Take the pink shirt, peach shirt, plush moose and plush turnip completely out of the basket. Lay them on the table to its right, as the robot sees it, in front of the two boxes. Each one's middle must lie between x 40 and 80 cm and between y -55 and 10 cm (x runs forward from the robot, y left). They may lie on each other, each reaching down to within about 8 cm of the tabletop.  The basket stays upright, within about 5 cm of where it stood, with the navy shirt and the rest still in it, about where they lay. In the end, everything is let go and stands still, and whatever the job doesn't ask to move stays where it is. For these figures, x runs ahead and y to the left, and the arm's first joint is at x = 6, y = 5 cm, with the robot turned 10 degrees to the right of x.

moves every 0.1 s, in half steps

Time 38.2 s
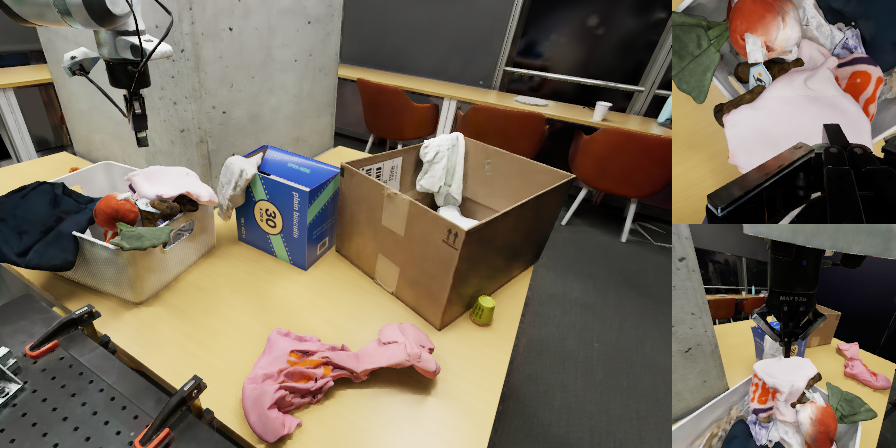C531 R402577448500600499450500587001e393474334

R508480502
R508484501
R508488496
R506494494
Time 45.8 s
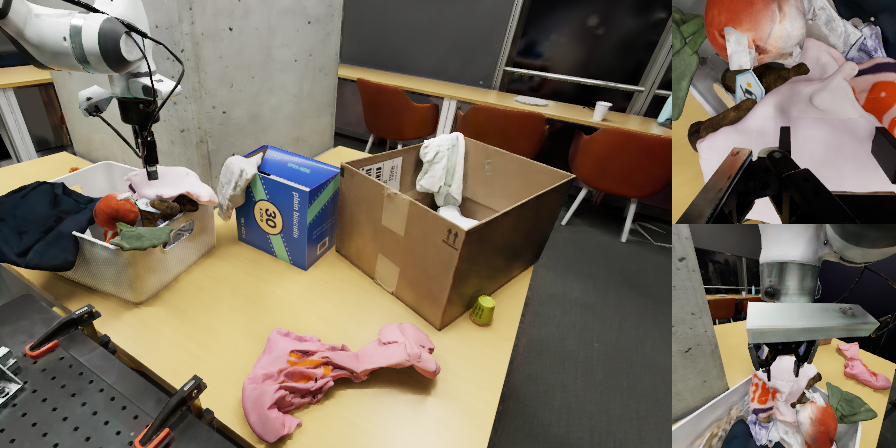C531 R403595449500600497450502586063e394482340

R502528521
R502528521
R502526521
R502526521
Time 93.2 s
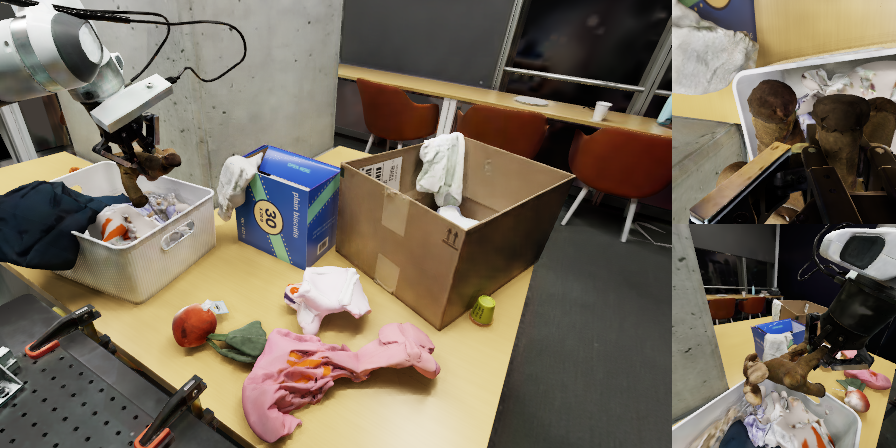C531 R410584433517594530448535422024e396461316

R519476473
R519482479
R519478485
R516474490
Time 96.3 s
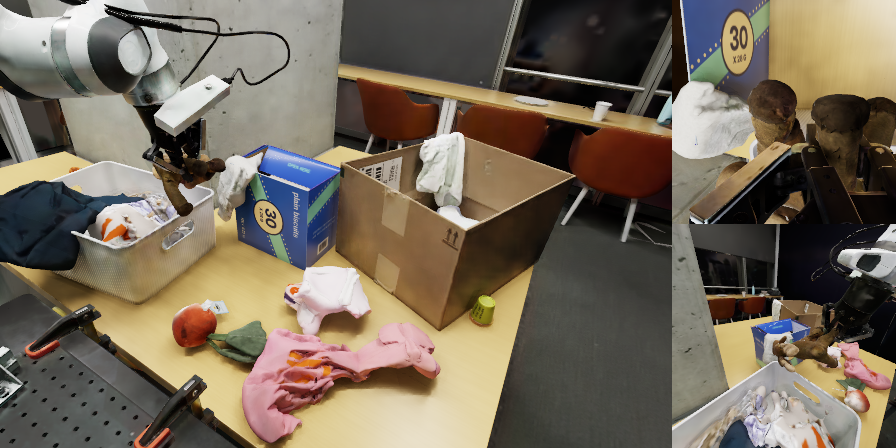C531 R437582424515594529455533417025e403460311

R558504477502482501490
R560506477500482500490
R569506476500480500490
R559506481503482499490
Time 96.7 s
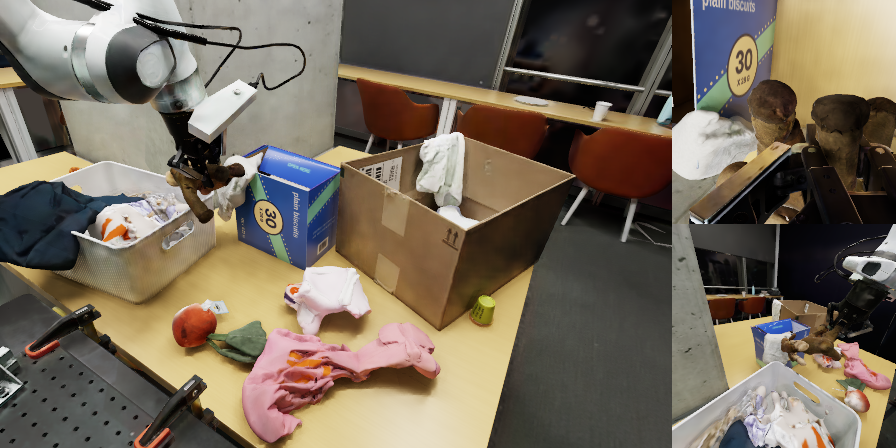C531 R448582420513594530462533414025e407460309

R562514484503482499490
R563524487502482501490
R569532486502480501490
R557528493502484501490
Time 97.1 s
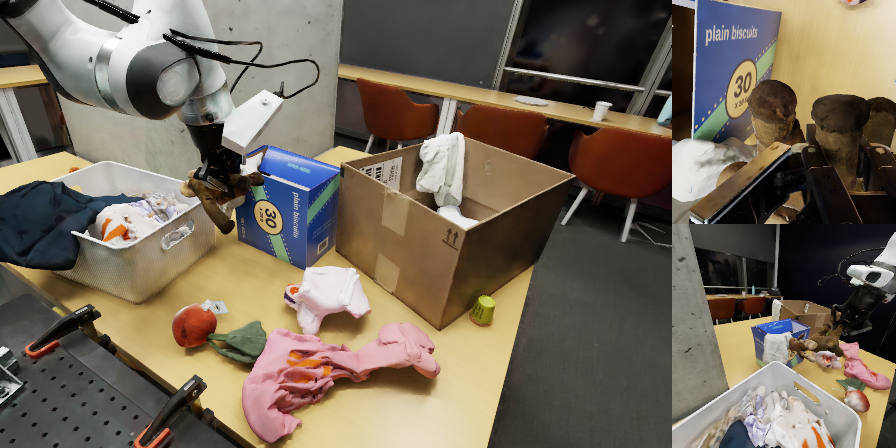C531 R459586416511594531469533411025e412462308

R551542497502482501490
R542558501502482501490
R539572502502480501490
R532562506502482501490
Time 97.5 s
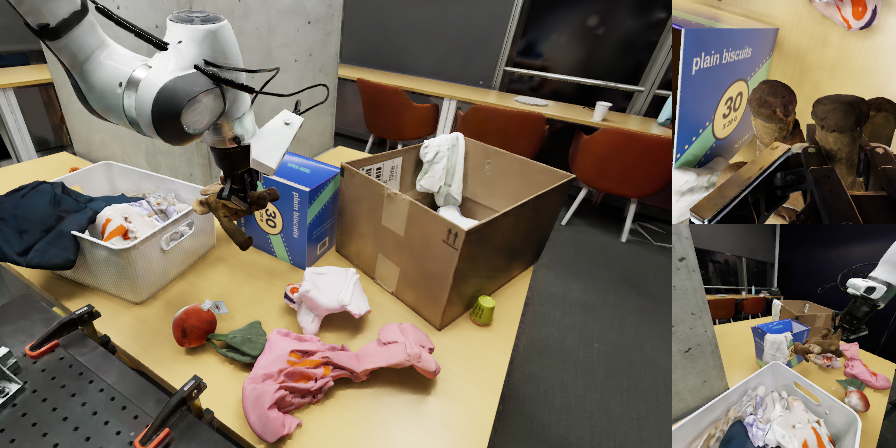C531 R467594413509595531475533409025e419466310

R522570509504486501490
R515578513504488501490
R508588513502488501490
R505574512502488501490
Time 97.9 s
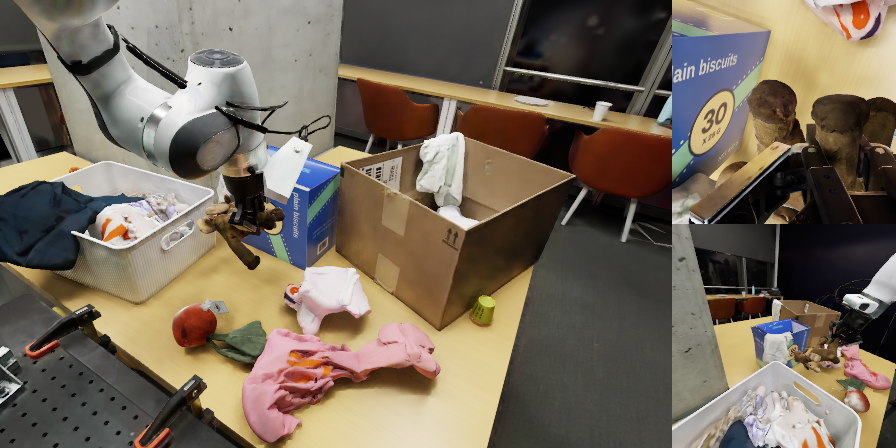C531 R469605413506594533479533408025e426472313

R507580511501490498490
R510584509501494496490
R510588509501494496490
R505568510501496496490
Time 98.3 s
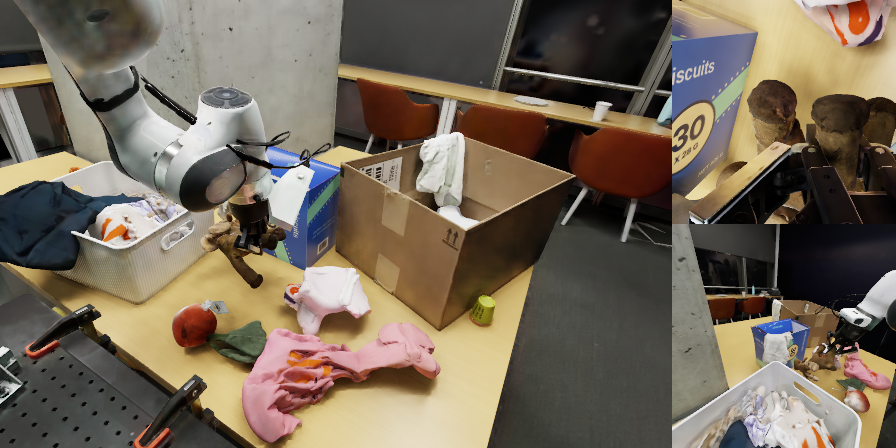C531 R470617412505594533480533408025e432478317

R502562513
R501554515499496496490
R502548513499494496490
R502544513499494496490
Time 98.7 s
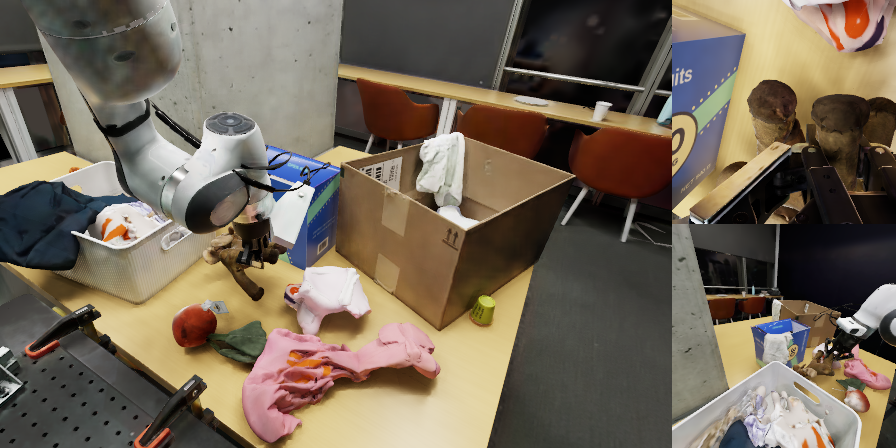C531 R470625413504594533480533408025e435484320

R500534513499496496490
R501528511499496496490
R501524511499496496490
R499522510499496496490
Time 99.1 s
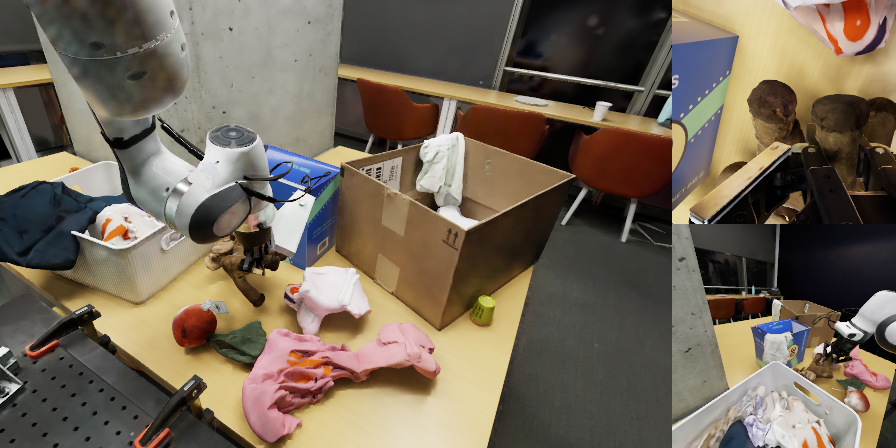C531 R471629413504594533480533408025e436487322

R499522510499496496490
R499524508499496496490
R498524508499496496490
R498518508499496496490
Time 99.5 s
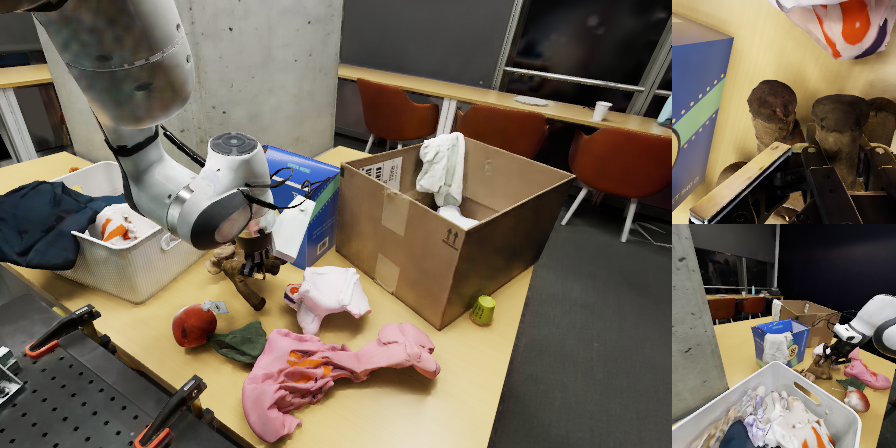C531 R471632413504594533480533408025e437489323

R497512510499496496522
R497506510499496496522
R497506510499496496522
R496506507499496496514
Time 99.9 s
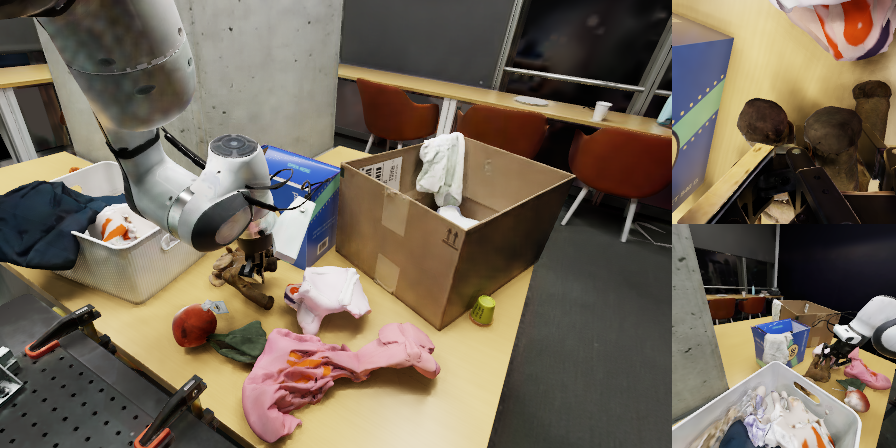C531 R471632413505594533481534408044e437490324

R496506505
R496506505
R496504505
hold
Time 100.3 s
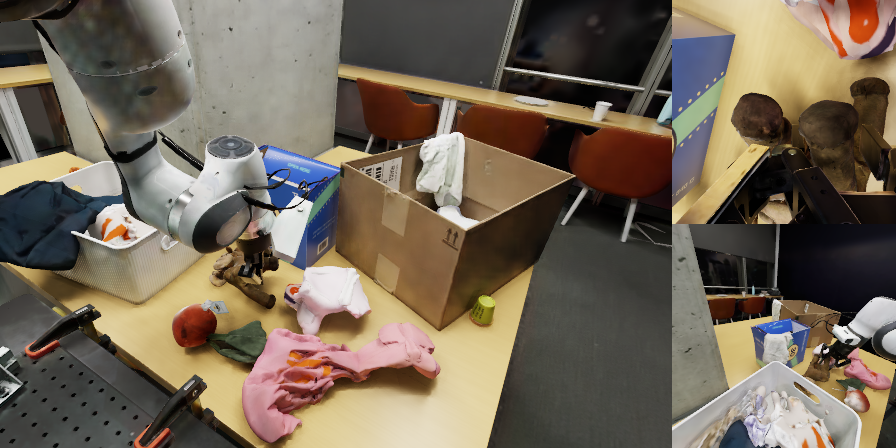C531 R471633414506594533483533407047e436490325

hold
hold
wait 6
R497476489
R497454482
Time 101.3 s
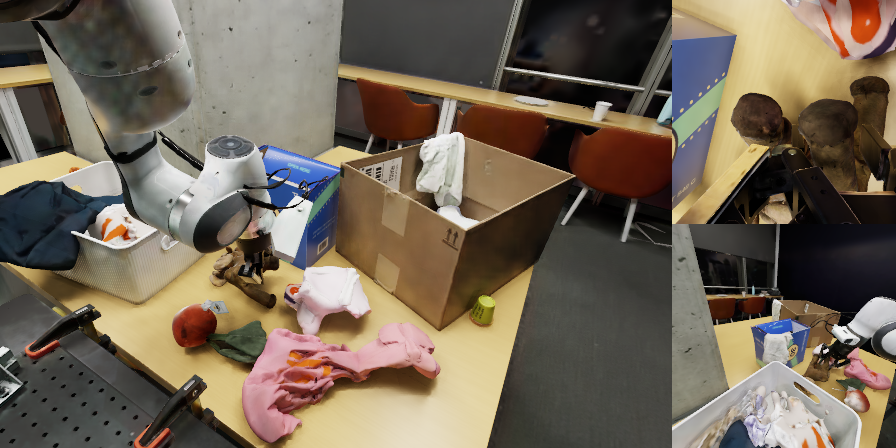C531 R471633414506594533482534407047e436490324

R495422471
R490396459
R483370442
R475356427
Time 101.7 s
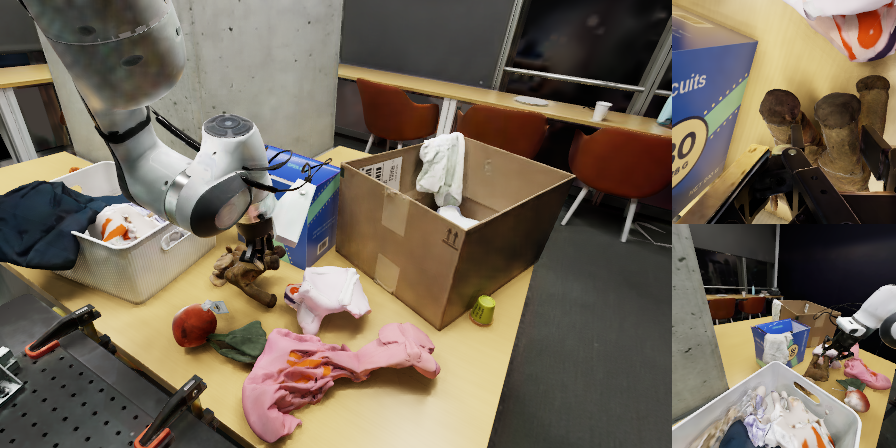C531 R473621414507593536482537409047e434483319

R474388431492498504500
R475426440492496504500
R475466452493496502500
R476490463492496504500
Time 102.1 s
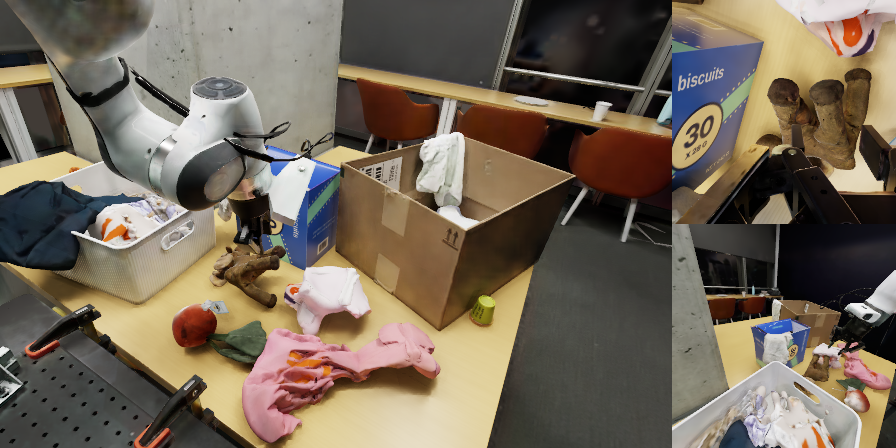C531 R472610409507593536481536409047e431474312

R478498472492496504500
R482496477495496503500
R487490481
R494488486
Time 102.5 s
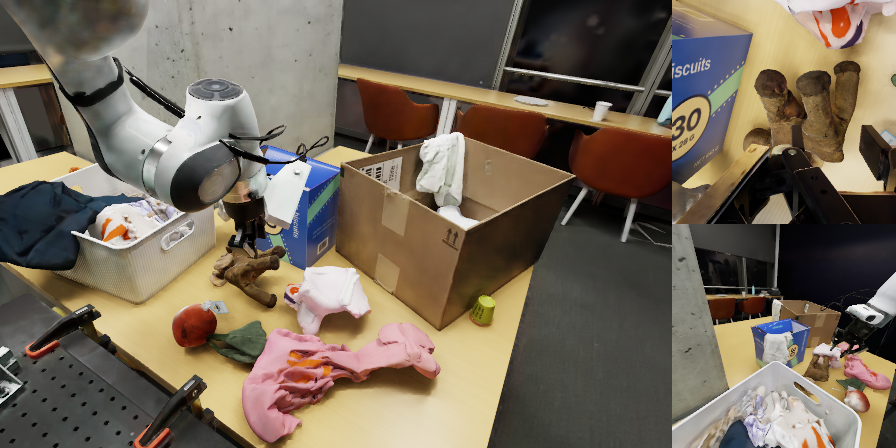C531 R470610407506594534482535408047e431473311

R497490491
R499494496
hold
hold
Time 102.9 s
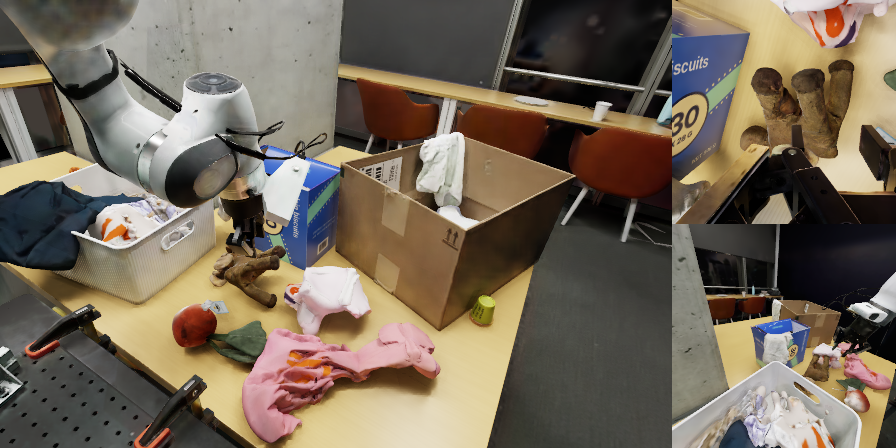C531 R469609405506594533483534407047e429472310

R501504504
R501504504
R501502504
R501502504
R501502504
R501502504
R501502504
R501502504
R501502504
R501502504
R501502504
R501502504
R501502504
R503502505
R503502505
R503502505
R503502503
hold
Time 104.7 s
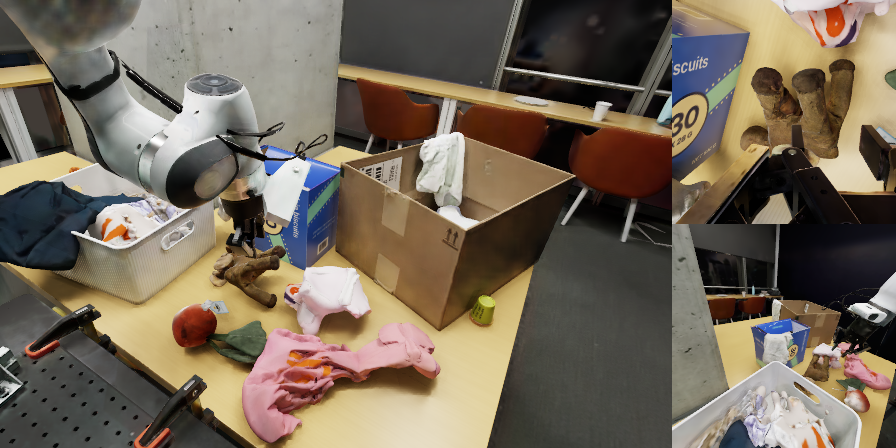C531 R469609406505594533482534408047e430472310

hold
hold
hold
hold
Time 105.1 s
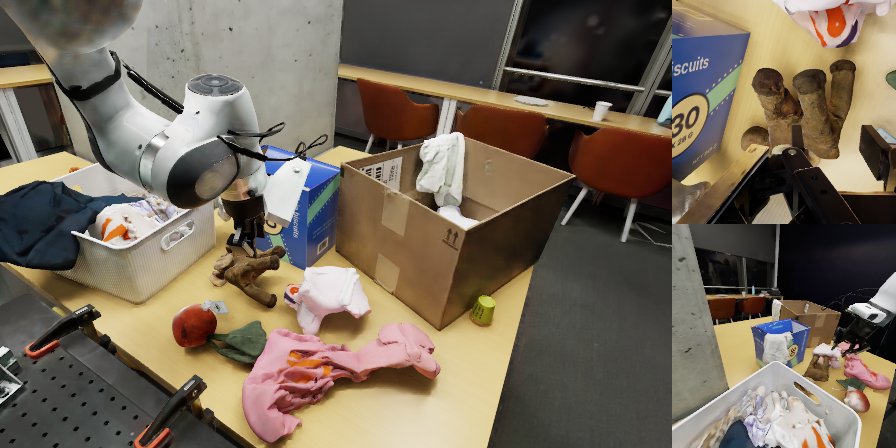C531 R469609406505594534482534408047e430472310

hold
hold
hold
hold
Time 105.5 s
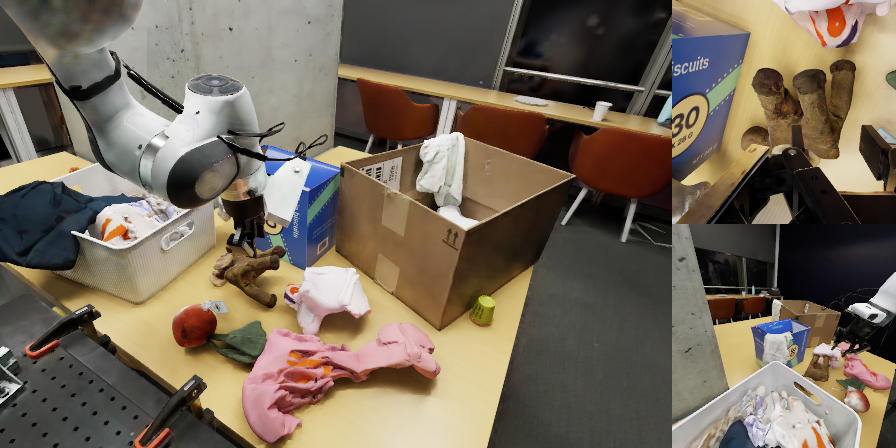C531 R469609406505594534482534408047e430472310

done
